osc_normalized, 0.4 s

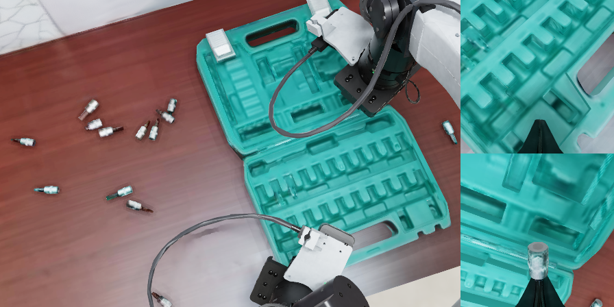R 351 -256 85, 3 -1 -100, 45 -89 2, 3. L 164 -113 41, 48 -44 -76, -68 -74 0, 0. Camera 142 -6 769, 26 -7 -96, -29 -96 -1

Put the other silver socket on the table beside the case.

[0.198, -0.307, -0.003, -0.001, 0.002, 0.260, 1.00, 0.000, 0.000, 0.000, 0.000, 0.000, 0.000, 1.00]
